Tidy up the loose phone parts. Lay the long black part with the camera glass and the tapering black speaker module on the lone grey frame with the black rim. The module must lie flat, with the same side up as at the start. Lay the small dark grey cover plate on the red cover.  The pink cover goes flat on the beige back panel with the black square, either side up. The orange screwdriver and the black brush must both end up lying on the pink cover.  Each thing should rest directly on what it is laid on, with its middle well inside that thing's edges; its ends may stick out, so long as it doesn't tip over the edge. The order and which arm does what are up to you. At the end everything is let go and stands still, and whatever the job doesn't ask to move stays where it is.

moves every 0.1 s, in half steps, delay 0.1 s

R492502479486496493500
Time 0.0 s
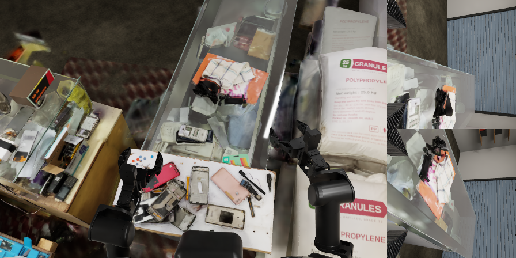C560 R581753403470527591595501531105e604767271 L447750372513525596599502486105e432781254

R483502459473492486500
R482484447477492482500
R478484440481494485500
R482490451485496489500
R479486452485494489500e536454523
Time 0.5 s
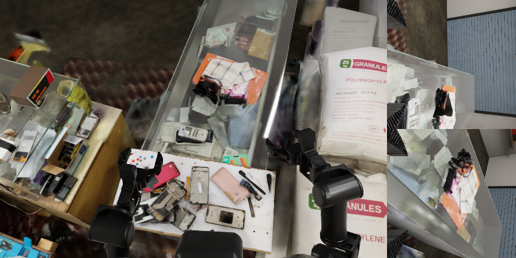C560 R576755391469550581593498537105e609761277 L447750372513525596599502486105e432781254

R476492442479494486500e565424517
R492496447479496484500e572416505
R487498437477494484500e564412509
R485500433475494484500e570394499
R488502445479496486500e563396491
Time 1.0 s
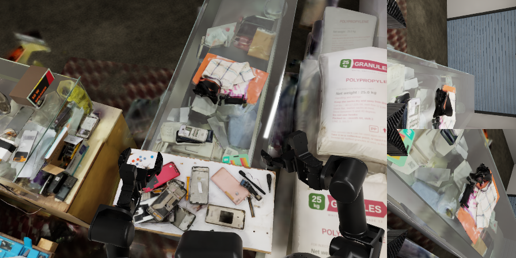C560 R569754376470565570590496543105e620746280 L447750372513525596599502486105e432781254

R494506449479498484500
R480506438475494484500
R487502453481494487500
R485502453483496487500e511434513
R478502440477494486500e502444522
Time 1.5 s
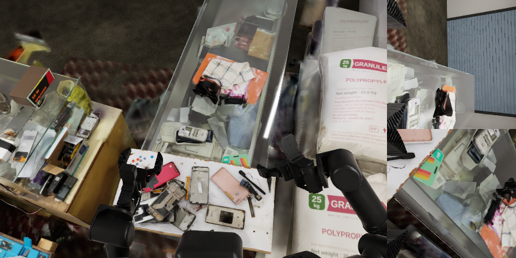C560 R564755362475580554587495548105e630723281 L447750372513525596599502486105e432781254

R486500451483494487500
R483498455483494487500
R474500440477494486500
R477502452483494489500
R479518454483494489500e492472521
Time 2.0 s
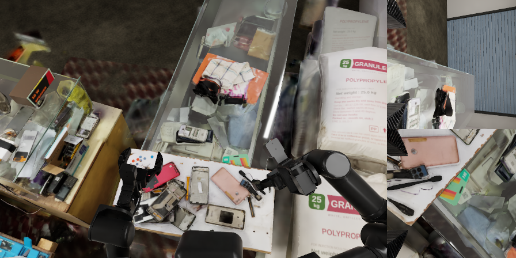C560 R559755347482592536584495554105e628714287 L447750372513525596599502486105e432781254

R478532446477492486500e488474525
R485526459481492489500
R490536475483494491500
R495544486485496491500
R493544485485496491500e484490523
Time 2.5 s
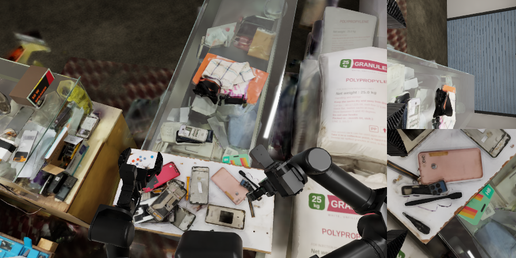C560 R555762337490598519581497559105e625711293 L447750372513525596599502486105e432781254

R497534490486496493500e488484521
R500520496492498495500
R500518498492498493500
R500518498490498493500
R500518498490496495500e487478519
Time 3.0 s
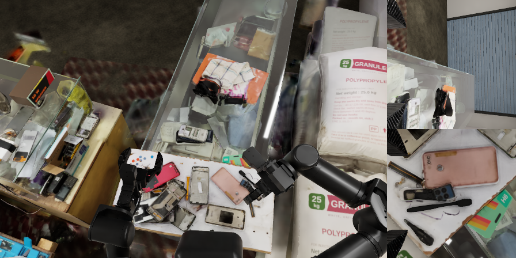C560 R554770335495599509579498561105e622710298 L447750372513525596599502486105e432781254

R500516500492498495500e489470517
R504512502492498493500
R502514500492498493500
R502514500492498495500
R500506500e491482509
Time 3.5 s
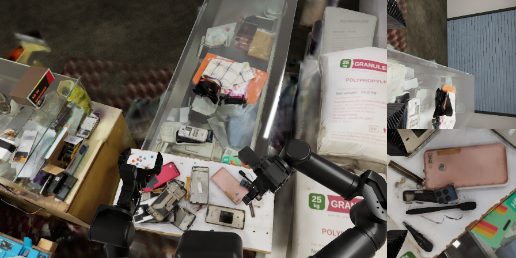C560 R554774334499600501578500563105e619706302 L447750372513525596599502486105e432781254

Re496480504
R502498504
hold
hold
hold
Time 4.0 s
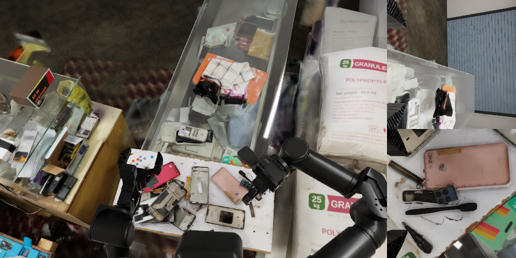C560 R554774334500600500577500563105e618704303 L447750372513525596599502486105e432781254

R502504500498500502476
R504508500496502504476
R504512500496502504460
R504510500496502506468e502484496
R504510500496502506460e502478496
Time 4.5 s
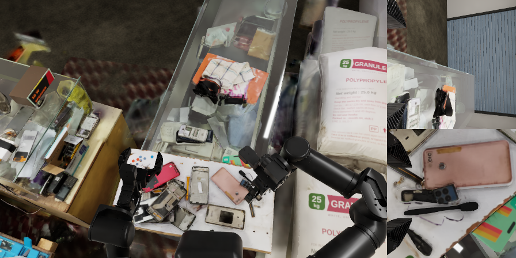C560 R554776334497600497578505563072e618705303 L447750372513525596599502486105e432781254

R510506505498502504469
R506510500496502504478
R502510500494502504490
R500516500
R500522500e500496500
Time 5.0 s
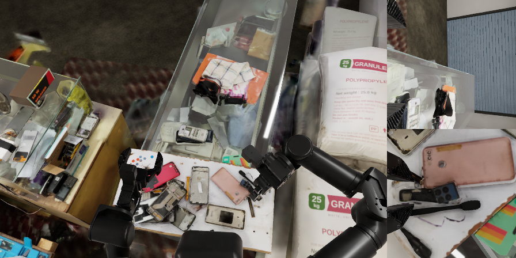C560 R555779335493600493578510561034e618704303 L447750372513525596599502486105e432781254

R500520498e500492498
R502514500
R500512500
R498508498
R498502498500500502466
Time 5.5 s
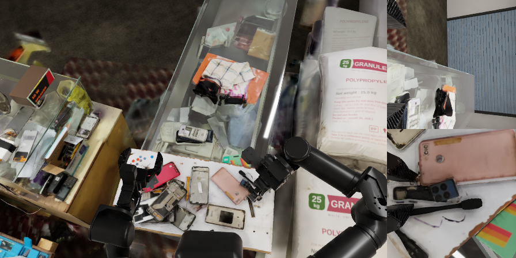C560 R555783335493599493578510561034e618704303 L447750372513525596599502486105e432781254

R498502500500500502466
R498502498500500500476
R500502498500500500475
R500502498500500500475
R500492498
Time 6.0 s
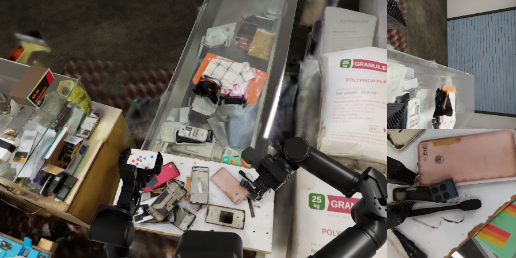C560 R555783335492599493578510561025e618704303 L447750372513525596599502486105e432781254

R500482498
R502468502
R502460502e498460496
R502474504e498468498
R502490506
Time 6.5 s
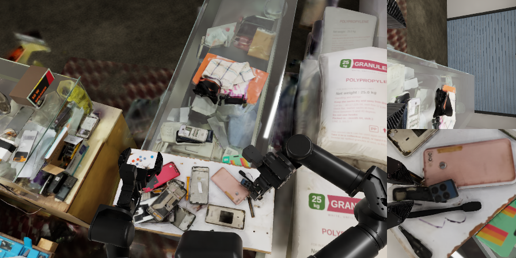C560 R555777334492599492578511561025e618700303 L447750372513525596599502486105e432781254

hold
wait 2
R476498504502506498490
R451496510502512496490
R437496509502510496490
R435500513502510496490
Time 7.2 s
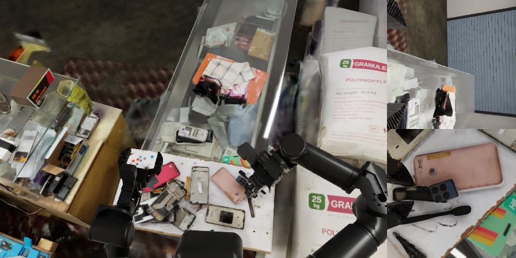C560 R548776336493600494582509556025e615697306 L447750372513525596599502486105e432781254

R439500510502508496490e458472531
R439500512502506496490e454470531
R435498513502508496490
R439498512502508496490
R439498512502508496490
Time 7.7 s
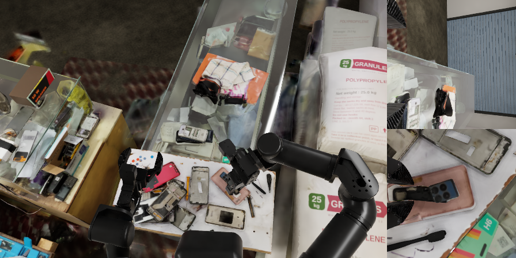C560 R531776339495600496587506549025e603692314 L447750372513525596599502486105e432781254

R435498515502510498490
R439500514502508498490
R439500514502508496490
R433500513502508496490
R437500511502508498490
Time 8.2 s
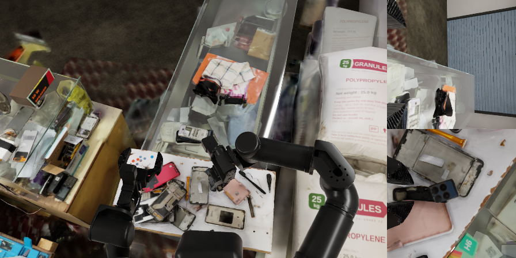C560 R515776342498600498591503542025e591690321 L447750372513525596599502486105e432781254

R466500505
R473508506502506498490
R469512508502510498490
R468514502500508498490
R480508501
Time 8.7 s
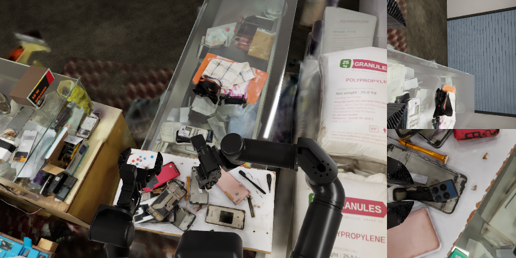C560 R505778345500600500593500536025e582692324 L447750372513525596599502486105e432781254

R490508499
R498510500
R500510500
R500508498
R500504500500500500514
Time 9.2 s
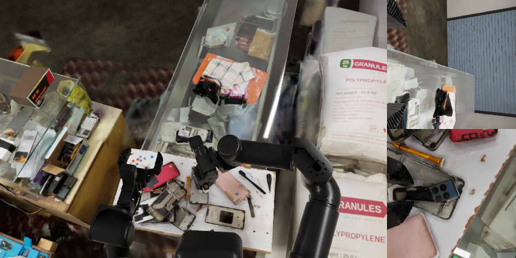C560 R504781345500600500594500535025e581695325 L447750372513525596599502486105e432781254

R500502500500500500510
R500502500500500500507
hold
hold
hold
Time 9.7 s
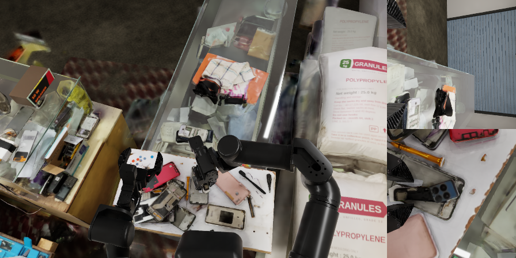C560 R504781345500600500594500535033e581695326 L447750372513525596599502486105e432781254

hold
R500486500
R500472500
R500476502
R496492498
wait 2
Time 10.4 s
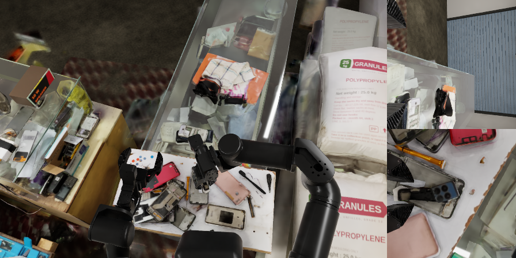C560 R504778344500600500594500535033e582696325 L447750372513525596599502486105e432781254

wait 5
R518486501500488500522
R536474503500478500522
R555478510502478500538
R565490511502480500528
R558496506500484500518e531476484
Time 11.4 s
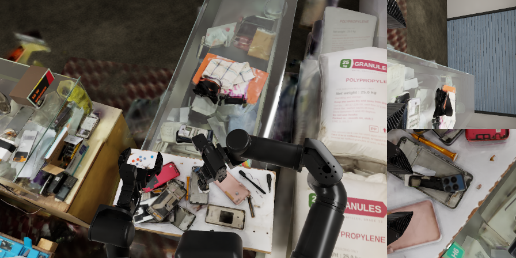C560 R512775344500600500588500548064e586694324 L447750372513525596599502486105e432781254

R552500506500486500525e525476484
R554504508502486498520
R548508506500490500514
R536506501500490500506
R524504502500494500500
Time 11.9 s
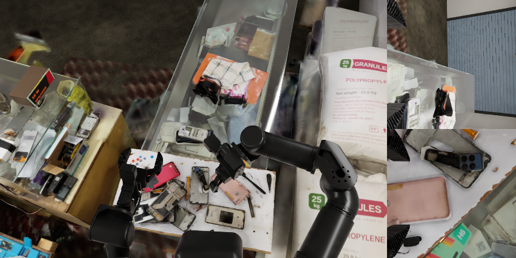C560 R525775345500600500581500559094e593693320 L447750372513525596599502486105e432781254

R512508501500492500500e502490496
R510514501500492500500e498490500
R512512503500492500500
R510512501500492500500
R508514501500494500500
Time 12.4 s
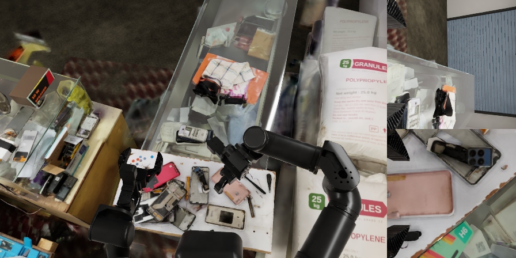C560 R529778346500600500576500565095e595692320 L447750372513525596599502486105e432781254

R506514498500492500500
R506512498500494500500
R502504500
Re496490500
Re496490500
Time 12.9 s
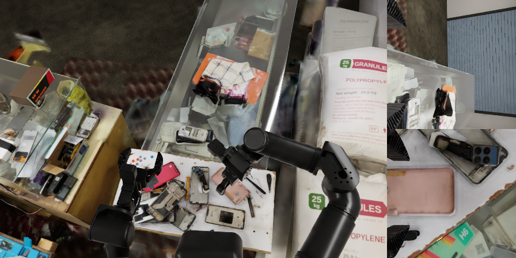C560 R530780346500600500574500568095e595694320 L447750372513525596599502486105e432781254

hold
hold
hold
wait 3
R502516500
R502530500
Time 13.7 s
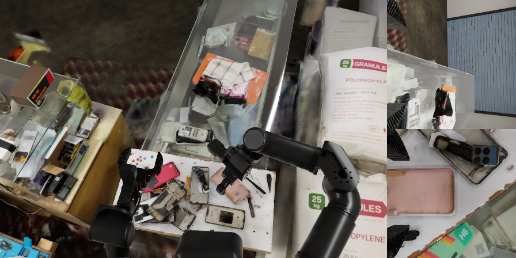C560 R530781346500600501573499568095e595694320 L447750372513525596599502486105e432781254

R498530496
R498520496
R498510498
R498506500
R498504502500500502460
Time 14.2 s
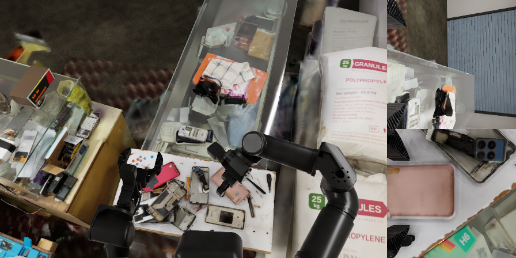C560 R530786345501600500573499568095e595697320 L447750372513525596599502486105e432781254

R498502500500500502460
R500500500498500500460
R504500500498502500460
R502498500500502500460
R502498500500500500460
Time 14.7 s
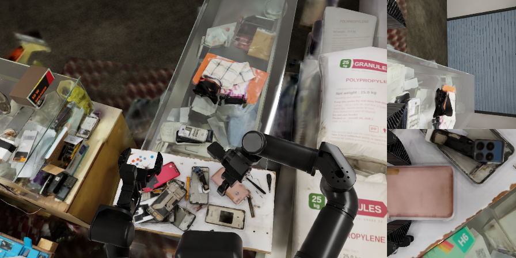C560 R530786346500600500573500568082e595697320 L447750372513525596599502486105e432781254

R502490500
R500482502
R500466502
R502456502
R502472504
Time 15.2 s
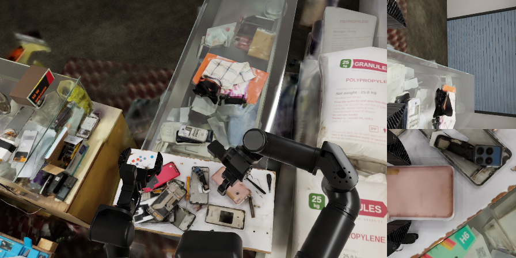C560 R530781345500600499573501568082e595694320 L447750372513525596599502486105e432781254

R502492506
hold
hold
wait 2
R499500482500486500490
R497500462500470500490
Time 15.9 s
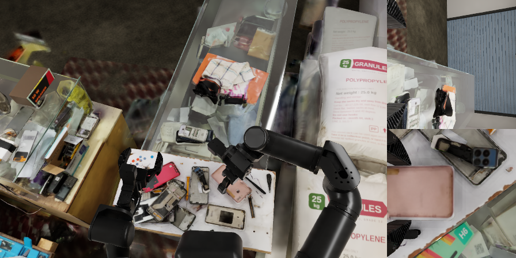C560 R530779345500600500572500570082e595692320 L447750372513525596599502486105e432781254

R490498439500466500490
R489498429500466502490
R494498451500478502490
R492498451498478502490
R490498439500472500490
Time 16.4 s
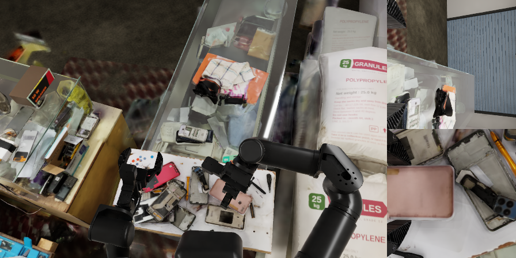C560 R529779332500600500551500586082e596693319 L447750372513525596599502486105e432781254

R492500451500478500490e496488500
R493502453500478500490e496488500
R494502447500474500490
R494502449500476500490
R493510463500476502490
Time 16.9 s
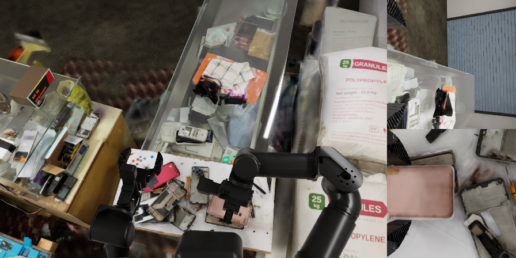C560 R527779318501600500531500595082e595692320 L447750372513525596599502486105e432781254

R494516471500472502490
R494514471498478502490e489506507
R495512486498490500490e492496503
R500512498
R500512500
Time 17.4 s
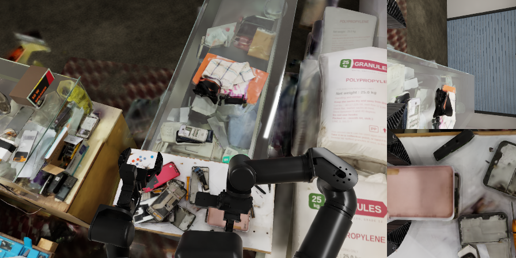C560 R527783313500600500515500599082e593694321 L447750372513525596599502486105e432781254

R498508498
R498504498500502502514
R498502498500500502511e502490498
R500500498500500500509e500488498
hold
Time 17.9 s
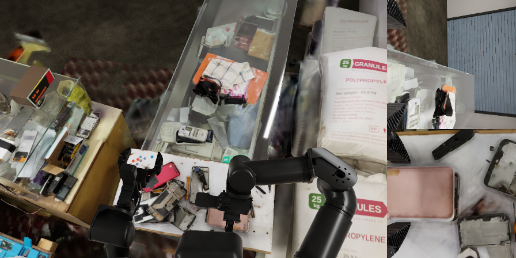C560 R526784313500600500515500599090e593695321 L447750372513525596599502486105e432781254

hold
hold
hold
R500486500
R500472502
R500480502
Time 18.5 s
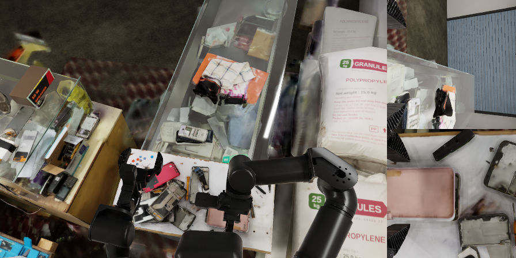C560 R527782313500600500516500599092e593693321 L447750372513525596599502486105e432781254

R500492504
hold
hold
R509478513500514500481
R518456523500528500481
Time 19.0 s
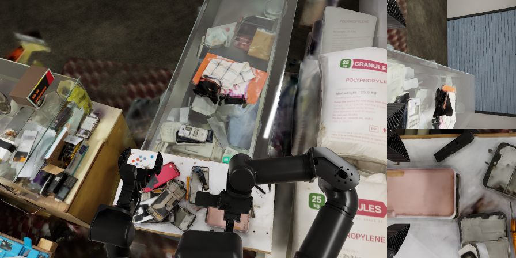C560 R527780313500600499517501599090e593691320 L447750372513525596599502486105e432781254

R533466549504530500467
R544486559502524500476
R550494558500524500485
R530496534500516500494e519488483
R530500534500514500479e515486485
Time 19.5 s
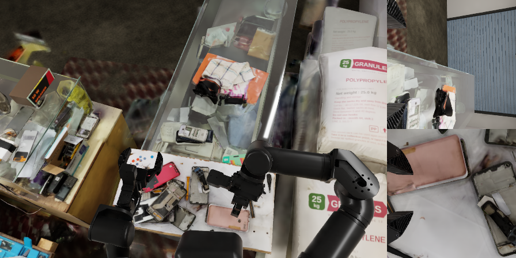C560 R535774324500600500538500592056e602687314 L447750372513525596599502486105e432781254

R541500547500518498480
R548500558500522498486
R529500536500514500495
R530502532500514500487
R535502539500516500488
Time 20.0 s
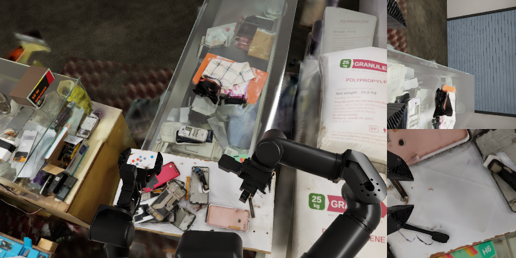C560 R544774335500600500551500586035e605687311 L447750372513525596599502486105e432781254

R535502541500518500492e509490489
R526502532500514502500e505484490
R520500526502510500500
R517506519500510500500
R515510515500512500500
